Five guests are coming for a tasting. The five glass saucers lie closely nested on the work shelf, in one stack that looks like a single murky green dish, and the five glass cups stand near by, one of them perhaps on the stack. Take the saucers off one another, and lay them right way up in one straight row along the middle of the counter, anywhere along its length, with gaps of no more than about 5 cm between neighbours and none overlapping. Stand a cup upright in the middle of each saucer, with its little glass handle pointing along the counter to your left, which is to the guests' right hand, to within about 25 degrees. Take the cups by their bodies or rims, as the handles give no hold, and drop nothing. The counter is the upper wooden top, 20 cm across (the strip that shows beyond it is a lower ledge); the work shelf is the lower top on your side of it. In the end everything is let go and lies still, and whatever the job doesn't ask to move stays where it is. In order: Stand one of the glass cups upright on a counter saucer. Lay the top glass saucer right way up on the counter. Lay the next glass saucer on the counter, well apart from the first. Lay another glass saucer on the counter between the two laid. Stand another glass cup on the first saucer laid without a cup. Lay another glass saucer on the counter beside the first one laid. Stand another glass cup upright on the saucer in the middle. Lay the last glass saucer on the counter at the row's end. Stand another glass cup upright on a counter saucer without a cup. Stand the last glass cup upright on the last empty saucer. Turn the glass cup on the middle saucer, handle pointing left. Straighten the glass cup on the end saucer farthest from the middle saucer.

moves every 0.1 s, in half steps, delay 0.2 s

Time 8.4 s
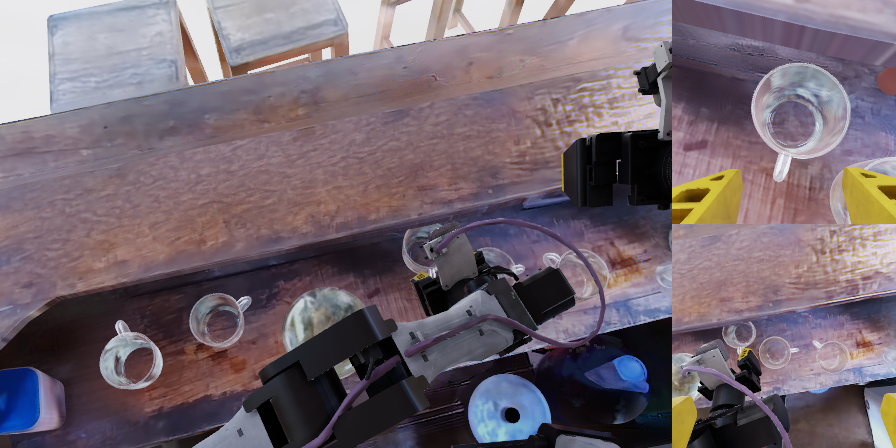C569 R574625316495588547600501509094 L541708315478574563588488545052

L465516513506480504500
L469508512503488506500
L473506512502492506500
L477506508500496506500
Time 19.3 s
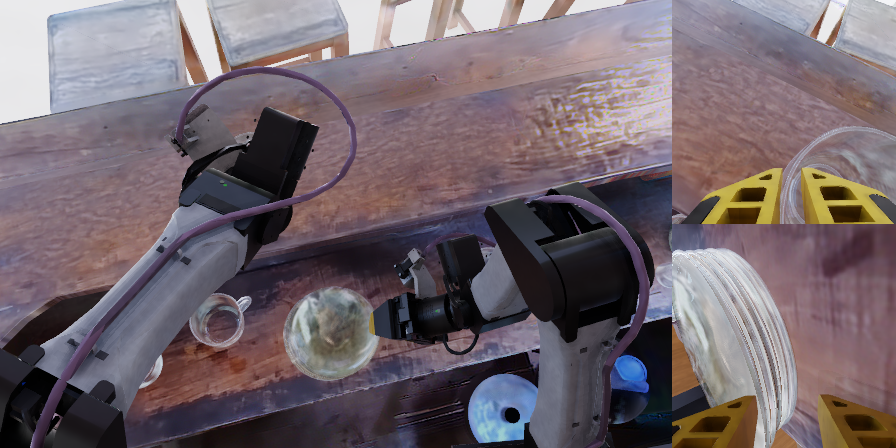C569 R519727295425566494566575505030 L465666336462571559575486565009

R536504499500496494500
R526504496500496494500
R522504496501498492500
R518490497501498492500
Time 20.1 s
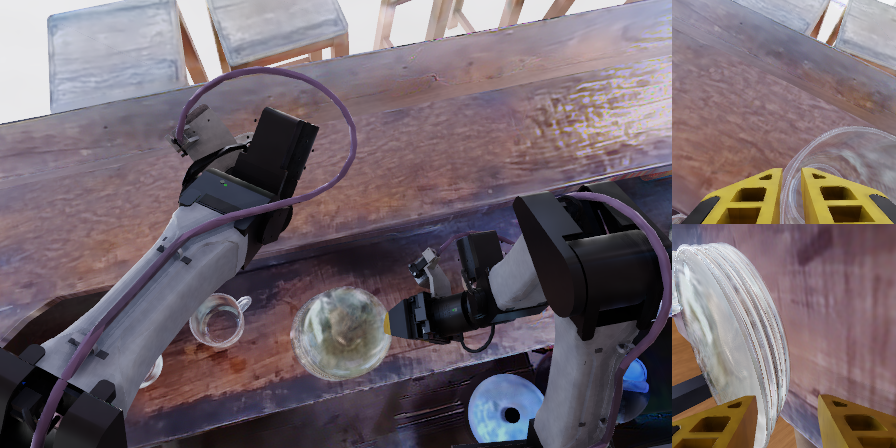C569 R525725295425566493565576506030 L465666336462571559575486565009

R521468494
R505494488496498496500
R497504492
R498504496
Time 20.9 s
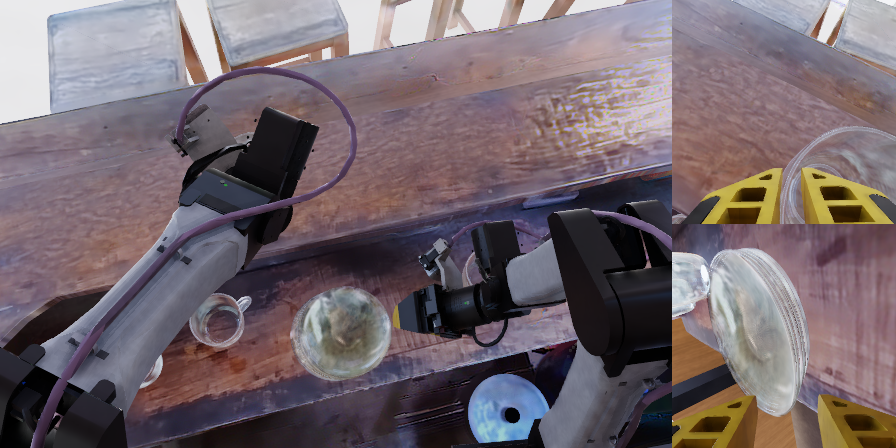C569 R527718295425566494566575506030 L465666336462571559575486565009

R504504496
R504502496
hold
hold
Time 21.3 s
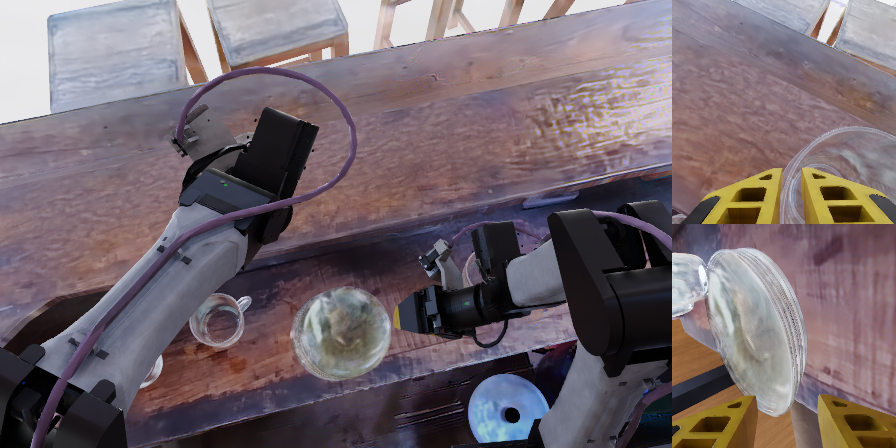C569 R527718295426567494566575505030 L465666336462571559575486565009

hold
hold
R496508498
R493520493
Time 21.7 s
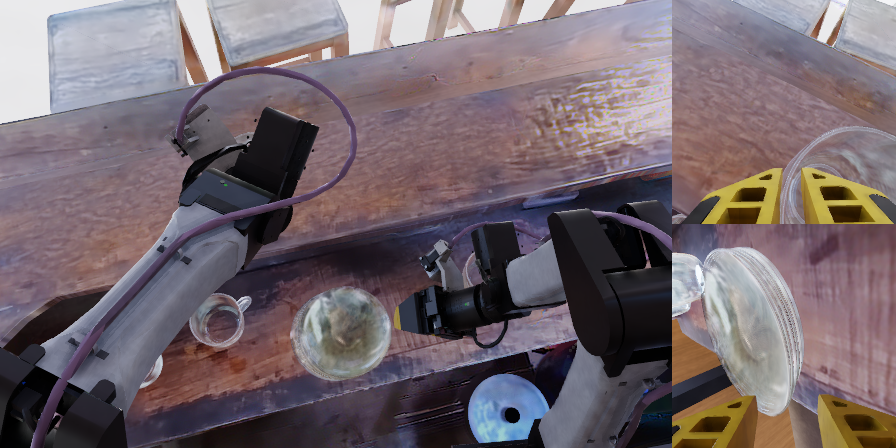C569 R528718295426567494567574505030 L465666336462571559575486565009

R484524495
R478526496
R476520504502500500492
R477516508504500500492
R485510509504502500491
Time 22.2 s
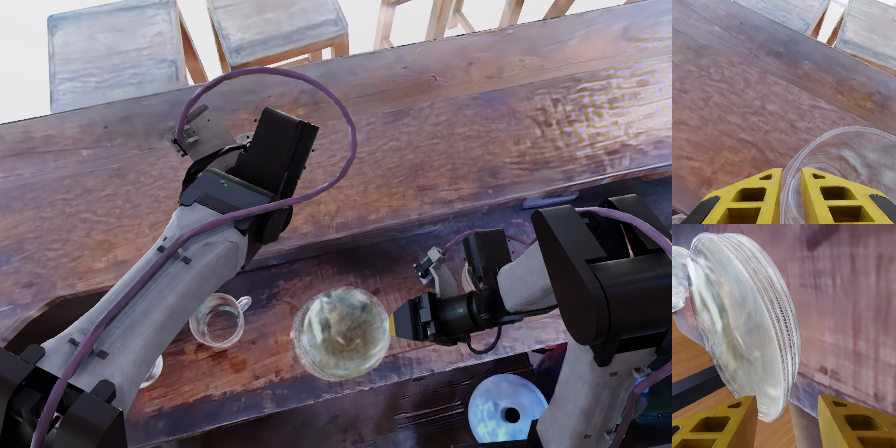C569 R525721293427568492567574505029 L465666336462571559575486565009

R491506509502502500495
R497504508
R498504506
R498504506
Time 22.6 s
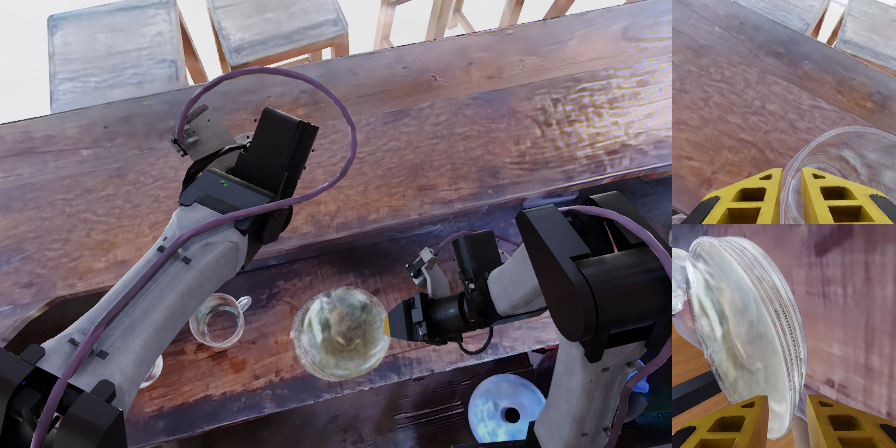C569 R523722293427568493567574505019 L465666336462571559575486565009

R498504506
R498504504
R498502506
R498500506
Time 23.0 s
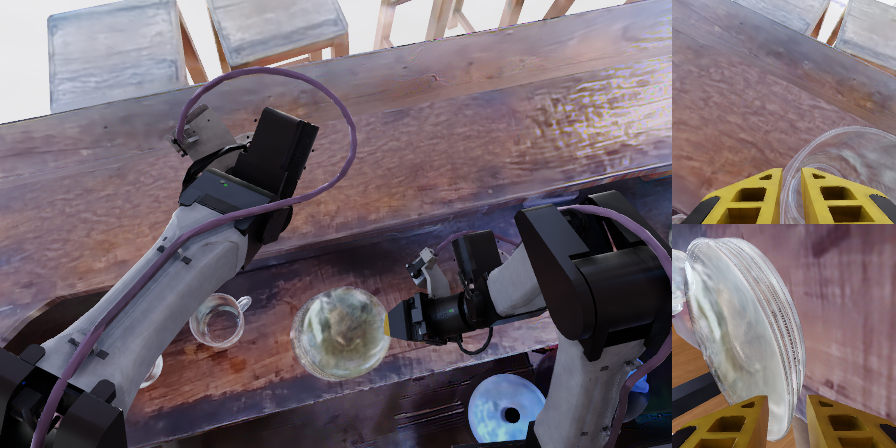C569 R523723293427568493568574505019 L465666336462571559575486565009

R500500506
hold
R500500502500500500481
R500500500500500500481
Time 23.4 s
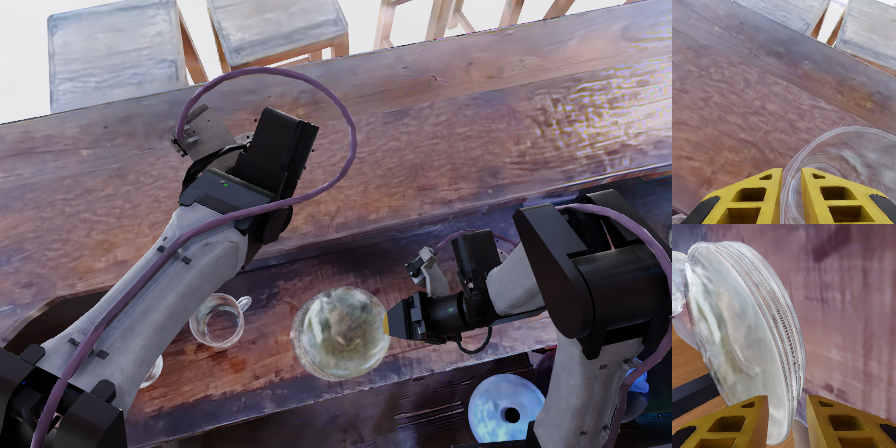C569 R523723294427568494567574505019 L465666336462571559575486565009

R500500500500500500494
R504502496
R504502496
R504502496
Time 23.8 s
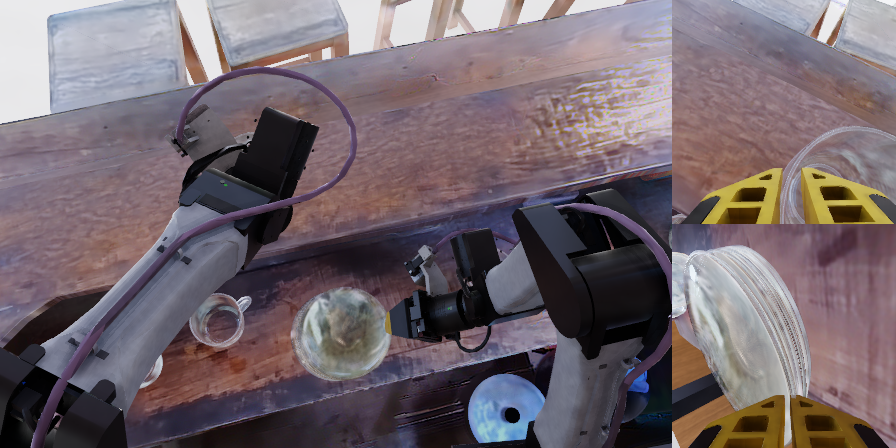C569 R523723294426567494567574505002 L465666336462571559575486565009

R504502496
R504502496
R504502496
R504502496
R502502496
R502502496
R502502496
R502502496
hold
R502502496
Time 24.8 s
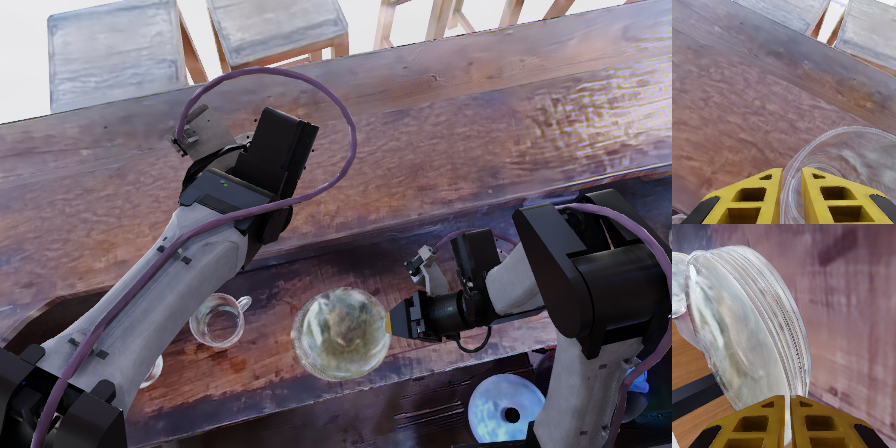C569 R523723294426567494566574505002 L465666336462571559575486565009

hold
R496492506504500500498
R491482511508500501498
R489468511508500501498
R485456511
R485452509
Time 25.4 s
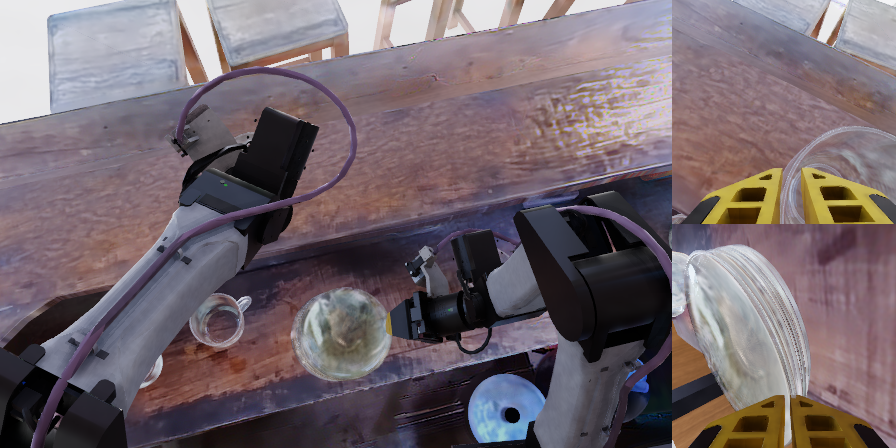C569 R523722294427568495568573507002 L465666336462571559575486565009

R481450509499500510498
R483436507497502514498
R486420505497504514498
R495388508499510516498
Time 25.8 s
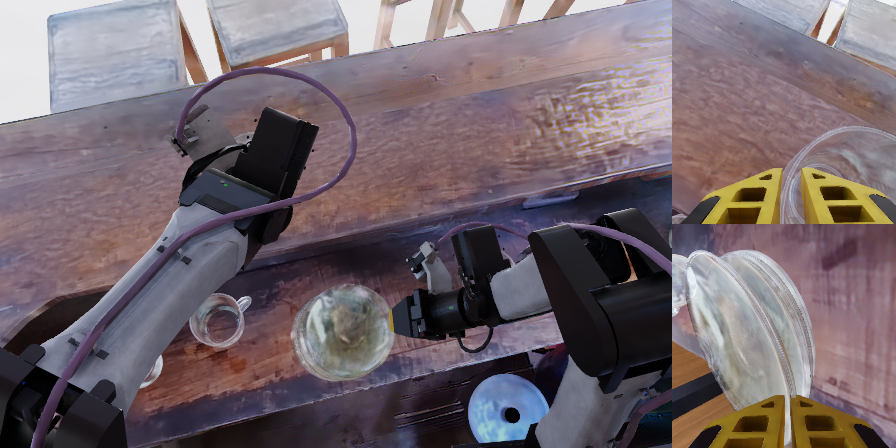C569 R524719295430572497571570509002 L465666336462571559575486565009

R505368506497516516498
R522356500493524515498
R535352493489530515498
R542360503487534515498
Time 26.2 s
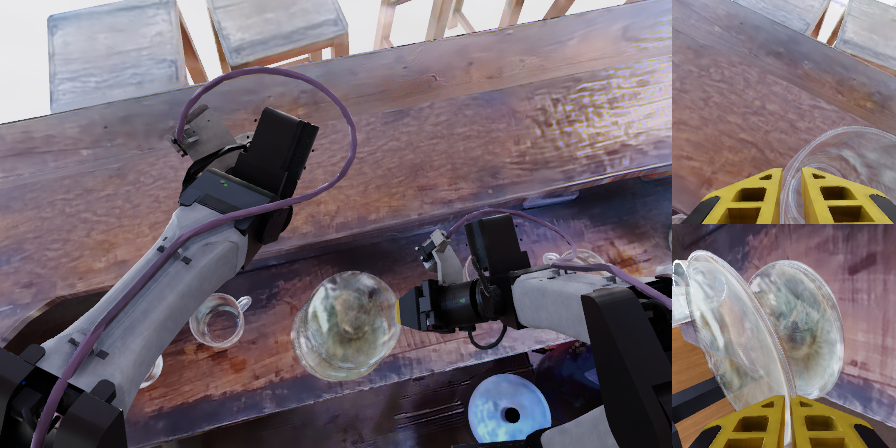C569 R526704296430571503571569509002 L465666336462571559575486565009

R543366520487536515498
R538390551487538515498
R534410573489538515498
R528440605493538515498
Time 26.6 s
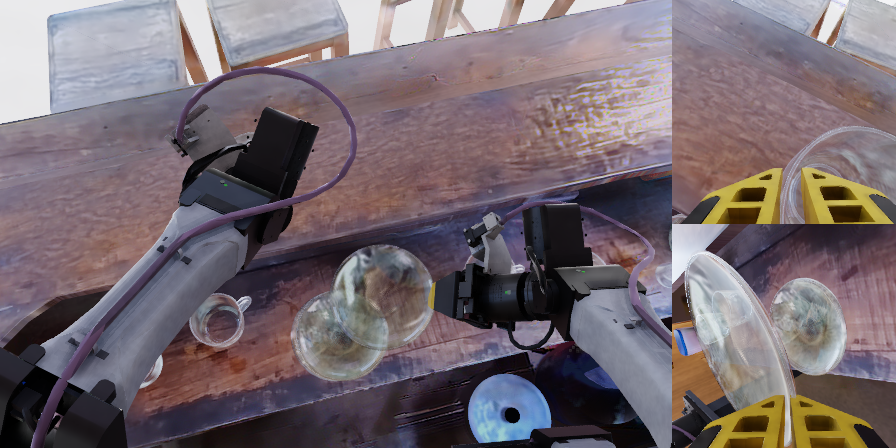C569 R535686298432571515572570494002 L465666336462571559575486565009

R523462632497540516498
R519484656501540516498
R520490674509542515498
R516492676517540513498
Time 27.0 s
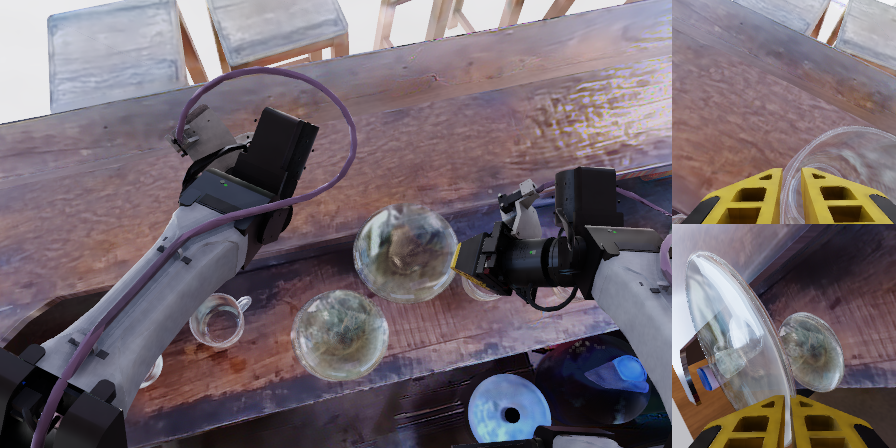C569 R542682310435573521569568474002 L465666336462571559575486565009

R512494670521536514498
R506490647523528514498
R502488627523522514498
R496478600523514514498
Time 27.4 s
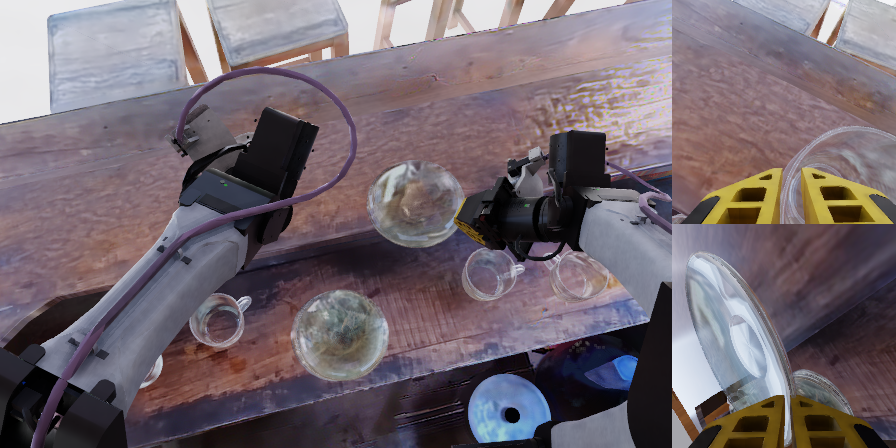C569 R546690329441575530563566459002 L465666336462571559575486565009

R494474578521510512498
R491472557517506511498
R492470548515504511498
R493470542513502509498
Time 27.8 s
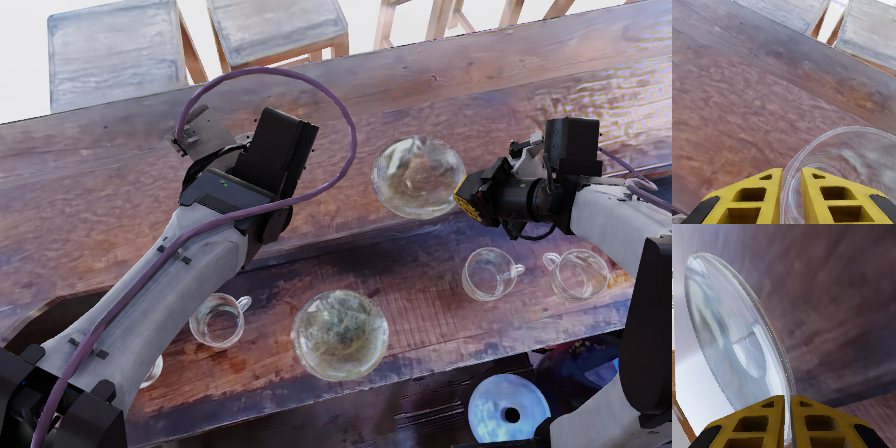C569 R547693338442573537559568457002 L465666336462571559575486565009

R493470540513502509498
R491470539513500509498
R493470540513500509498
R491470535513500509498
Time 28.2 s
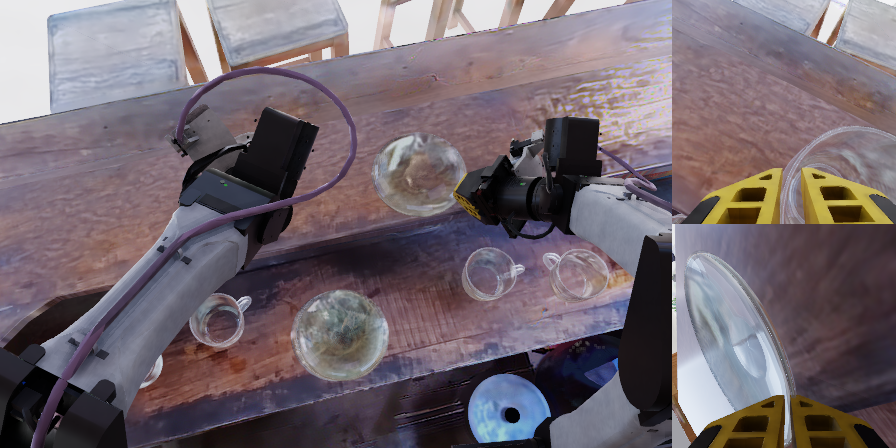C569 R547693339443573538558569457002 L465666336462571559575486565009

R492472525511500509498
R491476515509498509498
R491482507505496506498
R492488501504496504498
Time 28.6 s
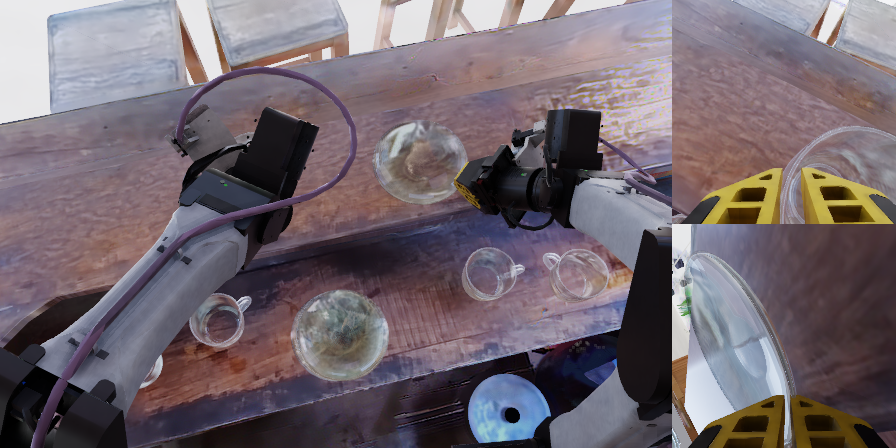C569 R547691343442570542557571458002 L465666336462571559575486565009

R494492500
R498496498
hold
hold
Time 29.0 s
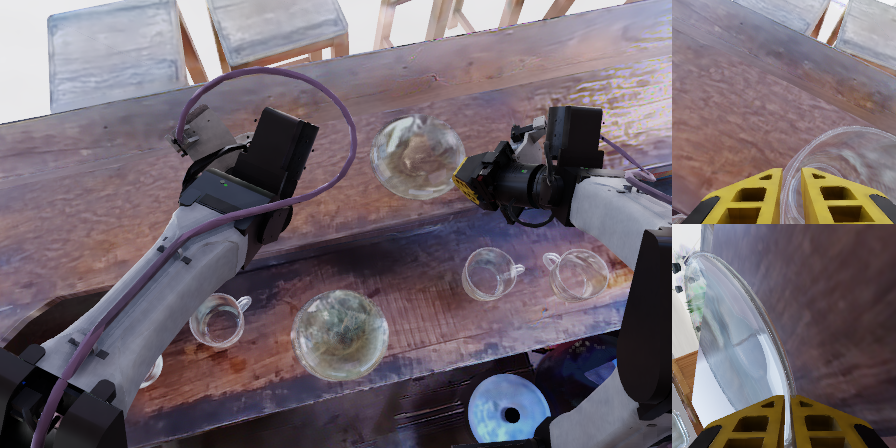C569 R546690344440568542555573460002 L465666336462571559575486565009

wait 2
R500504502498500500498
R500510506
R499518510494500502498
R501530514492500501498
R499536510492500501498
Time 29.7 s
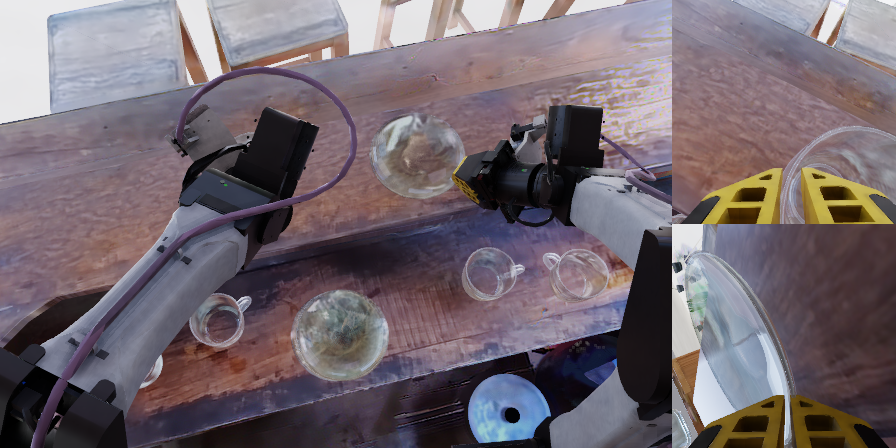C569 R546689344440568542555574461002 L465666336462571559575486565009

R500534504492500501498
R498522500
R500514502
R500510502498500502514
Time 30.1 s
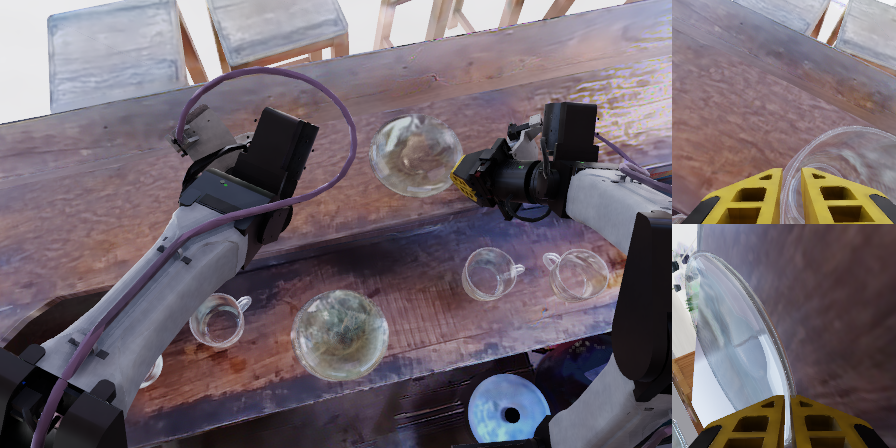C569 R546692346440569540555573459002 L465666336462571559575486565009

R500510502498500502514
R502510500498502500512 L511502507500508500492
R504514496 L523504512500516500492
R509510493494502498505 L552508528500536500492
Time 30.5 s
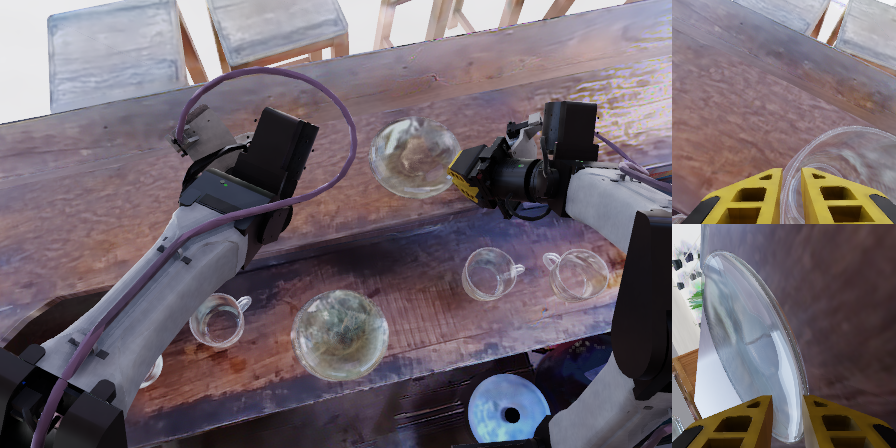C569 R546692346438567541554574460015 L465666336462571559575486565009

R513504489494502498500 L579512541500554498492
R515496483494502498508 L622522556500580496492
R520488480494502498506 L653526565500600496492
R520484476494500498500 L677528573500614494492
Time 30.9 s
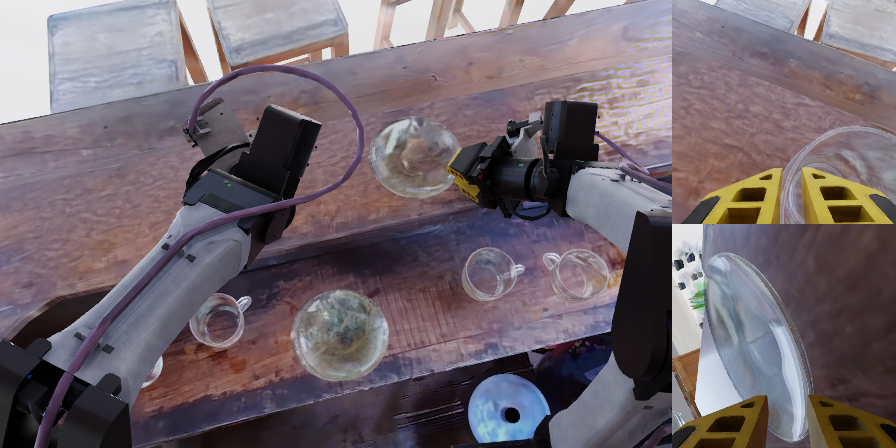C569 R546692347438567541554574460020 L470667339469571563583488554009

R516480473 L690524576503622492492
R510484457496492498500 L700508581507628491492
R505490438496486498500 L704488581511632485492
R498506404496474498500 L691476570513626483492
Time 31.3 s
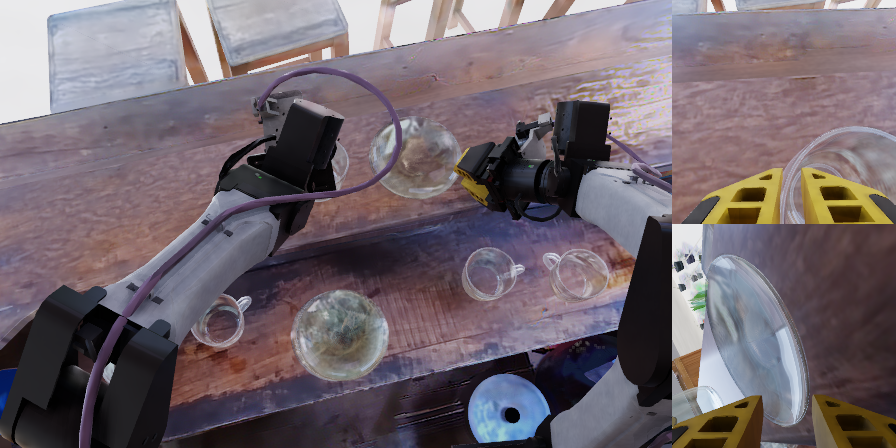C569 R548690345438567541554574460024 L490678348501576564599491510009

R490522373494466498500 L674474556511618483492
R477546342492454497500 L638476535509598485492
R468558327494446498500 L607482519505582488492
R458568326496442498505 L572488498501558490492
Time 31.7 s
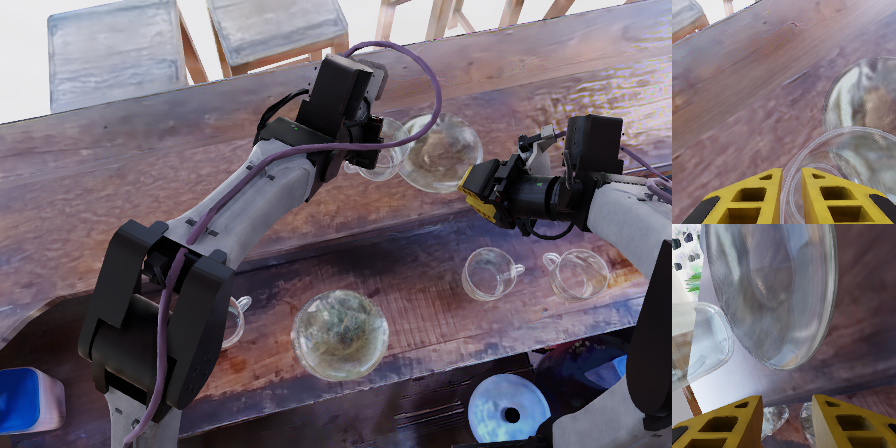C569 R548689335434567535559575468024 L515680361537575556590488457009

R454572330498440498505 L553488490501542492492
R446576351500440500500 L537488485499528490492
R437582368502440500500 L529486488499520490492
R434588398500450500500 L525486494499516490492
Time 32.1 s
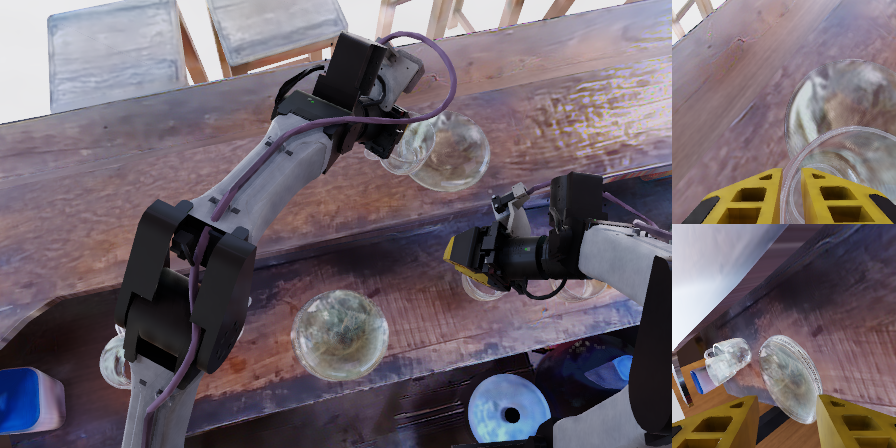C569 R544698315429568519565574481029 L524680363549574546577487438009

R436590419500460500500 L524486496501514490492
R446572449500472500500 L524486496501514490492
R454558470502482500500 L524486496501512490492
R469538481500492500500 L520486498501510490492
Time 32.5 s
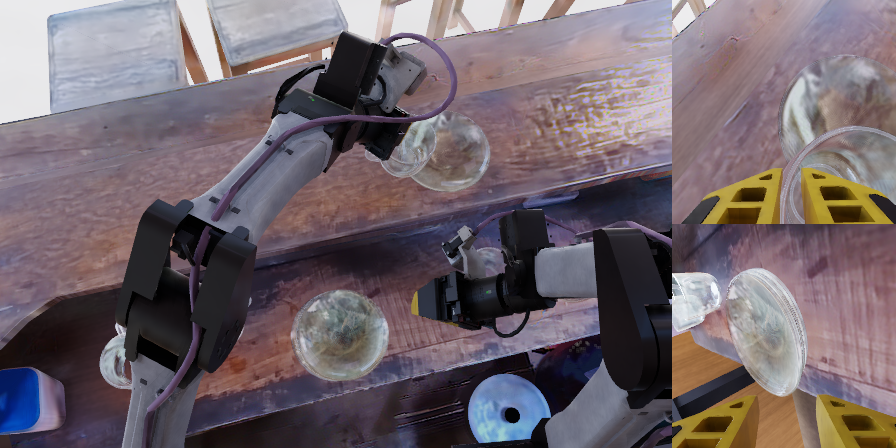C569 R532712298426567497567574501029 L524680362551574544575487435009

R482528480 L516486497501508492492
R492518477492502499500 L510488499500504494492
R498514470488502497500 L506490500
R501512464486502497500 L502496500
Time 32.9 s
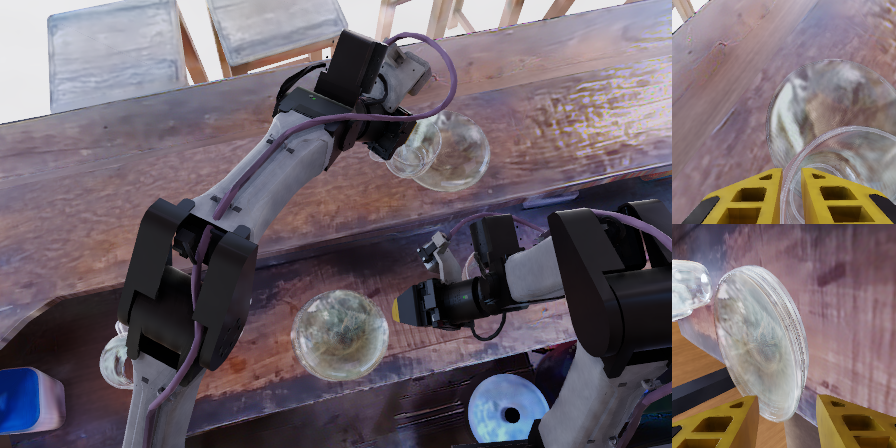C569 R527717299426567497566574510029 L526679362555573541572485432009

R503512462484502497500
R503512460484500497500
R503512462484500497500
R503510466486500497500
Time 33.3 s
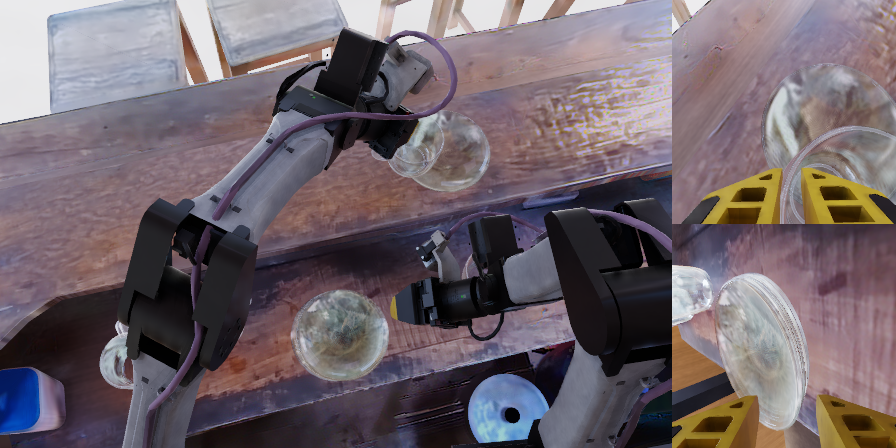C569 R526718299426567498566574510029 L527679362556572541571484431009

R504508474488500497500
R503504484492500497500
R503502492
R502502496
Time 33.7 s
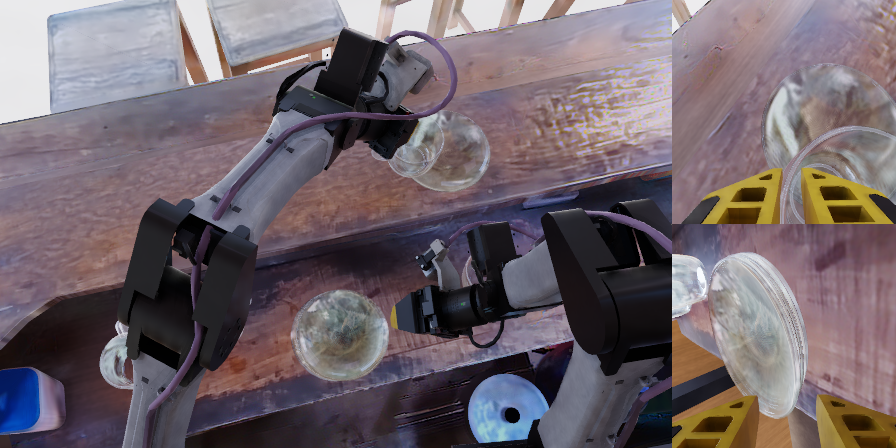C569 R526719296426567495567574507029 L527679362556572541571484431009

hold
hold
hold
hold
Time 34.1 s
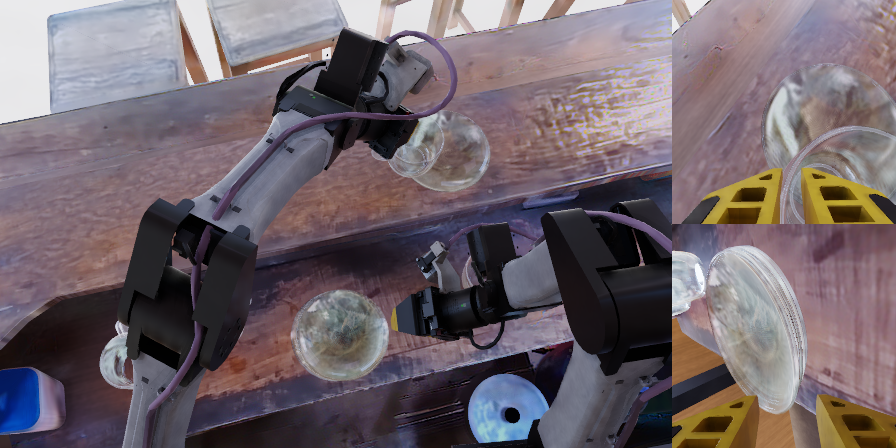C569 R527719295426567494567574505029 L527678362556572541571484432009

R500508498 L506500504
R498516496 L510502505
R496522496 L523504508
R496522500 L533508511
R489520507506502500500 L545514510
R481518510508502501500 L550518504
R477516512508502501494 L548520504
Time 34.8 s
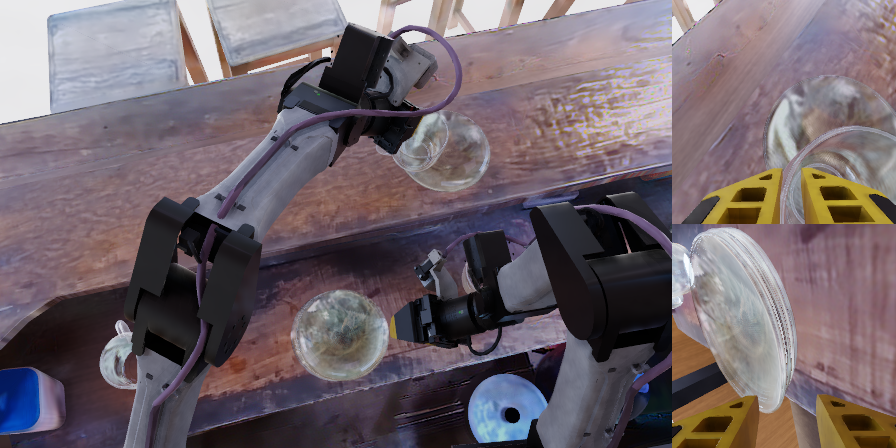C569 R526722292427567491567574503029 L529678364556571543572484432009

R477512514508502501494 L544520504
R486506519508502501491 L536524505
R492502519508504499495 L528530504
R497500518506504498493 L516532501
